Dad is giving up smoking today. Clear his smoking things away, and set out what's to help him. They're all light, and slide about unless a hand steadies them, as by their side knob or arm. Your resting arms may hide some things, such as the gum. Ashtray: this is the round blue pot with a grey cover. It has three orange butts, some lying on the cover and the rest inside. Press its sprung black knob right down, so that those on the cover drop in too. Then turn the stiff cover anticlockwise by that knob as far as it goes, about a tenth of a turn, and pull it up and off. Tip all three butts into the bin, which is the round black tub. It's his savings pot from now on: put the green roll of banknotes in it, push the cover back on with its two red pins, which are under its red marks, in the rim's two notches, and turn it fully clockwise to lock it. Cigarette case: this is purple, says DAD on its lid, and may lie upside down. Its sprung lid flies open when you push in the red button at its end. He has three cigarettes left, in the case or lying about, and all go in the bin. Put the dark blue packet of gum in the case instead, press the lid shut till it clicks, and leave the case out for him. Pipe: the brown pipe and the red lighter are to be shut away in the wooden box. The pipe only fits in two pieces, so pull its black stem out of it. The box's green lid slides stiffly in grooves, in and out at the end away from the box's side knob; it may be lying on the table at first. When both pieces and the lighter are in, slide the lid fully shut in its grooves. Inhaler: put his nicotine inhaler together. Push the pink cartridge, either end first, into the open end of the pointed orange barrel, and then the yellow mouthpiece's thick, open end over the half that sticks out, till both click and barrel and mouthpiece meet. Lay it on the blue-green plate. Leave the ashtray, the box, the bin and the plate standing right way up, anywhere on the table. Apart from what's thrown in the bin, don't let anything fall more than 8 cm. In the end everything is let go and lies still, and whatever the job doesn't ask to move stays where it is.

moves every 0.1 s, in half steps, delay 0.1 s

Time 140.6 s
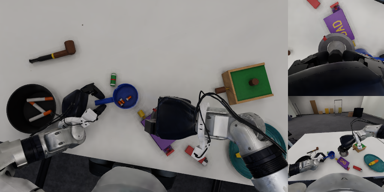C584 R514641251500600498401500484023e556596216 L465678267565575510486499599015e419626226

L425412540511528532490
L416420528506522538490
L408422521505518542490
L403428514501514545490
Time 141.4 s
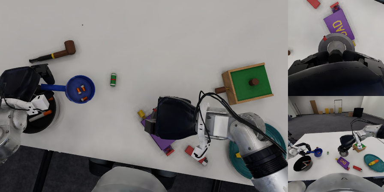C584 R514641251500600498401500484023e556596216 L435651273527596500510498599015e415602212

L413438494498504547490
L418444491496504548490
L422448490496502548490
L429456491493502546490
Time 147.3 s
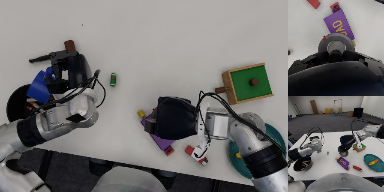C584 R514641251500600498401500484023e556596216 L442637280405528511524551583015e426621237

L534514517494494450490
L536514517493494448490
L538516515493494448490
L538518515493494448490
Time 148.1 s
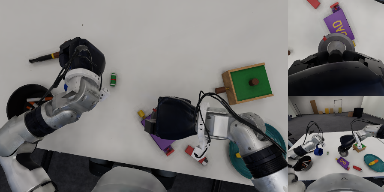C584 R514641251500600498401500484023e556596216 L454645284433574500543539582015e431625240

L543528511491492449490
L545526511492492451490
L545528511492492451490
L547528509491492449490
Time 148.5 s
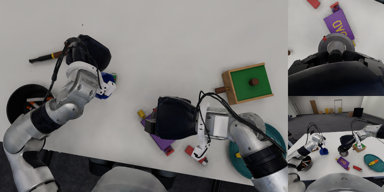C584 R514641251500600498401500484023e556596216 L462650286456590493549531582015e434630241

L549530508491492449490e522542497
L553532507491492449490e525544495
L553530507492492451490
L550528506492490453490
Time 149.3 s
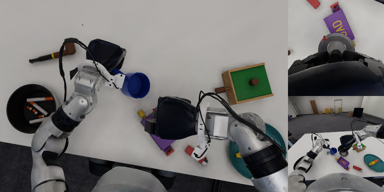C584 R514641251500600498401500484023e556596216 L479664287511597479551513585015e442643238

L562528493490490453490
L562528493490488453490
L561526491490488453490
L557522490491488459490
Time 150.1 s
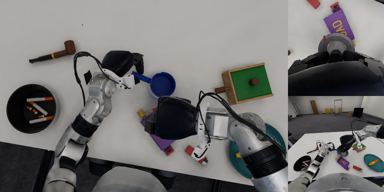C584 R514641251500600498401500484023e556596216 L495675285553581474541502591015e451653233

L523506493499502488490
L519504494500502492490
L515508495501502494490
L515512495501504494490
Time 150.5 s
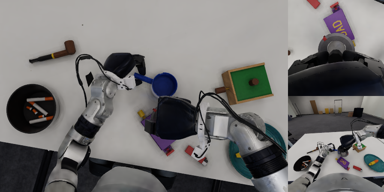C584 R514641251500600498401500484023e556596216 L496678284556579475539502592015e452654231

L513512495501504494490
L515510495501504494490
L515506493501504494490
L515502493
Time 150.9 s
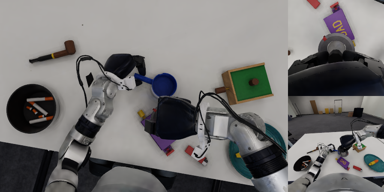C584 R514641251500600498401500484023e556596216 L496680285557578475539501592015e453654231

L513498493
L513498493
L513498493
L513498493
L511498494
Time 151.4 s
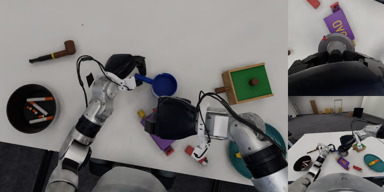C584 R514641251500600498401500484023e556596216 L497681284557578475540501592015e453655231

L509498496
L505498497
L504498497
hold
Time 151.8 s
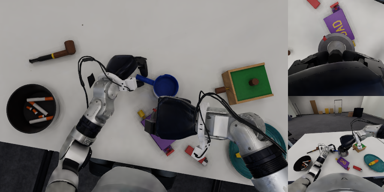C584 R514641251500600498401500484023e556596216 L498681284558577474541501591015e453655231

hold
hold
hold
R528508506500514498490 L500500502500500500525
R556516513498526498490 L500498502500500500525
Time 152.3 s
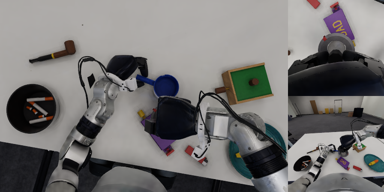C584 R514641251500600498401500484023e556596216 L498681284558577474541500591015e453655230

R562520514497526496490 L500500500500500500519
R568520512495528495490 L500500500500500502513
R575516515495530497490 L500500502500500502509
R566514513495528497490 L500500500500500502507
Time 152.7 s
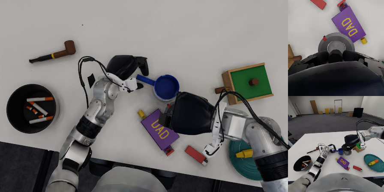C584 R524643254500600497400500500023e560598213 L498681284558577474541500591027e453655231

R568512512495528497490 L493480504502502502506
R574508513495530497490 L487462505503504504506
R566506511495528497490 L487460505505504503506
R564514511496528499490 L485466505509510504505
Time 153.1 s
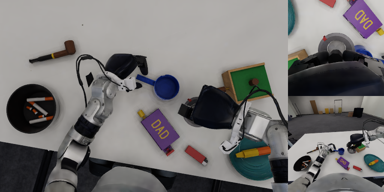C584 R536644257501600495402502517023e562599211 L497677284557578473543500590029e452654231

R566524511494530499490 L480472504514516507505
R555522511496524501490 L483478506512514508505
R549534510498520500490 L488484501514518507505
R549548508498520500490 L485490499518522508505
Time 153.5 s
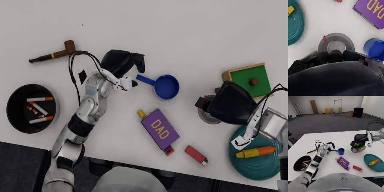C584 R546648259501600493405503532023e563602210 L494673284551582474550496587029e449652232

R549552508497518496490 L484492499518520508505
R530528506499512496490 L485494499518524508505
R515510503 L481498498521528512505
R506504499 L475502499523532513505
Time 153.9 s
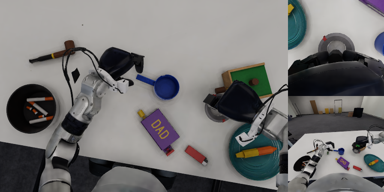C584 R552654260500600492409504540023e564606212 L491672284543587477561491578029e445651233

R504502497 L477500499525534513505
R504502497 L479498498525534513505
R504502497 L477496499525534513505
L480496500526534515505
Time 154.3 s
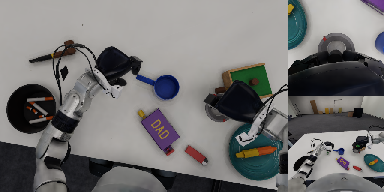C584 R552655260501600492409504541023e564606212 L488672284530594483577487562029e440648234

L476498501526534515505
L474498501528534515505
L472498502528532515505
L474498501526532515505
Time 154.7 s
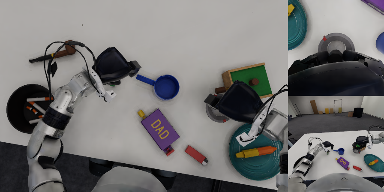C584 R552655260501600492409504541023e564606211 L484672283519598493590486542029e437644235

L474498503526532515505
L472500504526532515505
L470502502526532515505
L470510502525530513505
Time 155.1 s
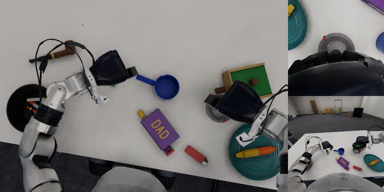C584 R553655260501600492409504541023e564606211 L480672283509599505597490520029e435640236

L474514501523528513505
L478512503516520509505
L481510506512514508505
L483510508509510504505
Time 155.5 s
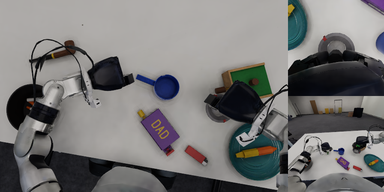C584 R552655260501600491409504541023e564606211 L477674283504599516600496502029e434638237

L483512506509508504505
L483512506509508504505
L483510506511508506505
L485508507509506504500
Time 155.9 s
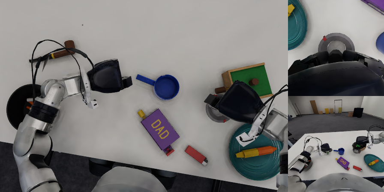C584 R553655260501600492409504541023e564606211 L476677282502598521600499494029e434637237

L489500508506502501500
L491498508
L493494508
L493494508
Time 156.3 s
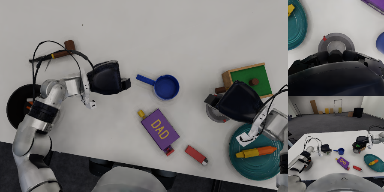C584 R553655260501600492409504541023e564606211 L475678282501597524599501490029e433637237

L493494508
L495494507
L497494505
L498496502
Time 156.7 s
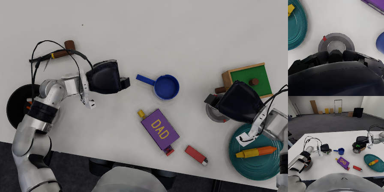C584 R553655260501600492409504541023e564606211 L474678283501597524600501491029e433637237

hold
hold
hold
hold
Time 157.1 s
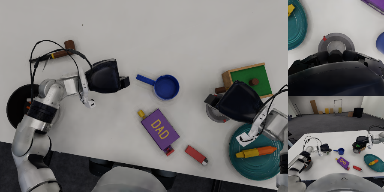C584 R553655260501600492409504541023e564606211 L474677283502597525600500492029e433637237

L500512500498498500500
L500522502
L500528502
L496528501
L498518500501500504500
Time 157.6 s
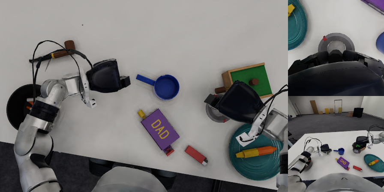C584 R553655260501600492409504541023e564606211 L474680284502597524600499493029e434638237

L498518500
L500518500
L500524498
L498522498
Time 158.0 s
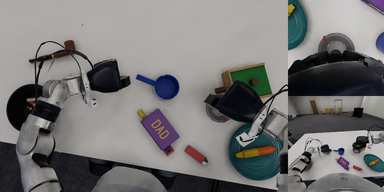C584 R553655260501600492409504541023e564606211 L474682284502597524600499494029e435639238

L500516498
L500510498
L500508498
L500506498
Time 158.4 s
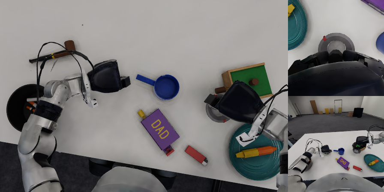C584 R553655260501600492409504541023e564606211 L474684284502597524600500494029e436639238

L500506498
L502504498
hold
hold
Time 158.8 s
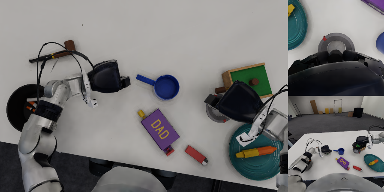C584 R553655260501600491409504541023e564606211 L474684284501597525600500494029e436639238

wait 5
L500502498498500500468
L500502498498500500468
L498502498498500500478
L494500501500498500489
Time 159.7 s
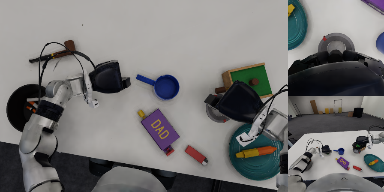C584 R553655260501600491409504541023e564606211 L475684284502597524600500493014e436639238

L494500501500498500489
L496498501500498500489
hold
hold
hold
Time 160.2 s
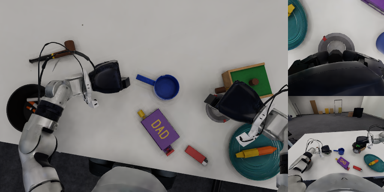C584 R553655260501600491409504541023e564606211 L474684284501597524600501493014e436639238

hold
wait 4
L508466498
L516432497
L538408494501500496490
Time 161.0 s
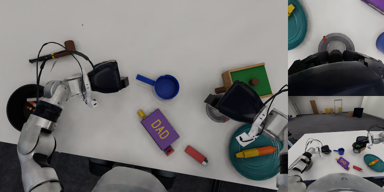C584 R553655260501600491409504541023e564606211 L473682284498597524600503495014e435639238

L560404492503498493490
L576418492503496493490
L584434492505494493490
L572454493503496493490
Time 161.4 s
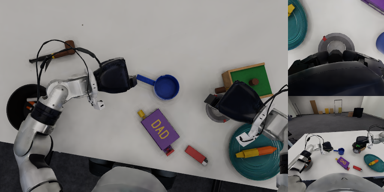C584 R553655260501600491409504541023e564606211 L482670282497597523600503497014e435638238

L572470493503494495490
L578478494503494495490
L586484490503494495490
L582490491504492499490
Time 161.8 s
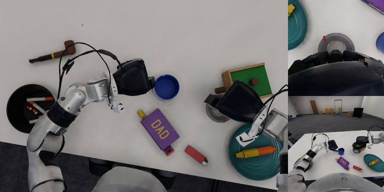C584 R553655260501600491409504541023e564606211 L495667280499597522600501501014e441641240

L580496493506492501490
L576498494506494501490
L564504495506494501490
L551508498506494501490
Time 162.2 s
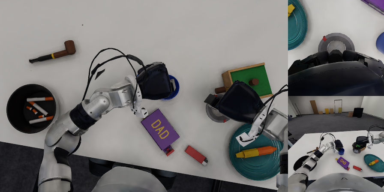C584 R553655260501600491409504541023e564606211 L508667278498597522600501505014e450643241

L543508499506496499490
L533502501506498499490
L527504501506500499490
L521506502506502499490
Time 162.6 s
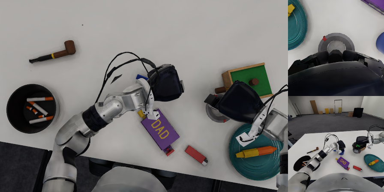C584 R553655260501600491409504541023e564606211 L513670277496598522600502509014e455645240

L519508502506502499490
L516508501506502499490
L516504501506502499490
L514504499506504499490
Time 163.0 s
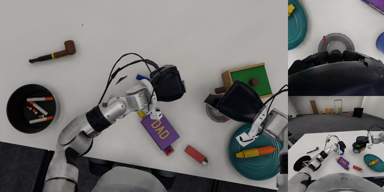C584 R553655260501600491409504541023e564606211 L515672277496597522599502510014e456645240

L510508500506504499490
L510504500505504497490
L510500498
L512494498
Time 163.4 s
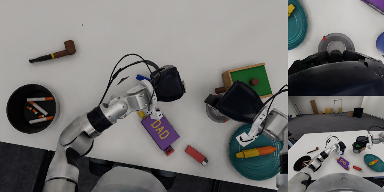C584 R553655260501600491409504541023e564606211 L515674277496597523599502510014e457646240

L512494498
L512492498
L512492498506504499490
L510492498
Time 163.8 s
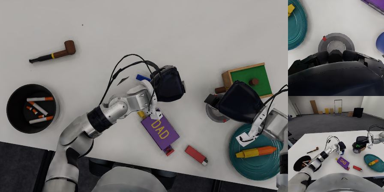C584 R553655260501600491409504541023e564606211 L515674277496597523600502510014e457646240

L506494501
L504496501
hold
hold
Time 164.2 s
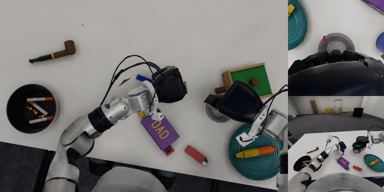C584 R553655260501600491409504541023e564606211 L516674277497597525600501508014e457646240

hold
L500500500500498500523
L500500500500500500523
L500498500500500500517
L500500498498500500512
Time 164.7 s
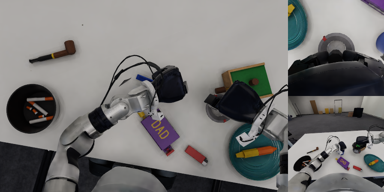C584 R553655260501600491409504541023e564606211 L516674277497597525600501509021e457646240

L498478500495496497509
L494456501493492495508
L491450504485484487507
L485460507480478484506
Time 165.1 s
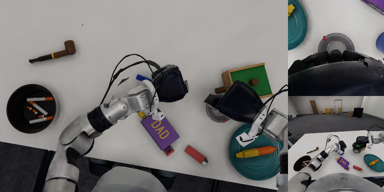C584 R553655260501600491409504541023e564606211 L516670277497597523599501511026e457645240

L481476508475472479505
L477486507471468478505
L475492507471466478505
L475494509471464478505
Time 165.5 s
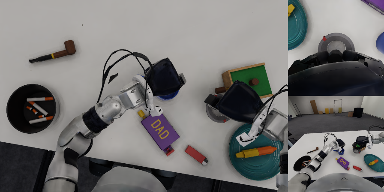C584 R553655260501600491409504541023e564606211 L513666278505599510596493527027e456646239

L477498509471466478505
L477498509471466478505
L475500509471466478505
L477500507471466478505
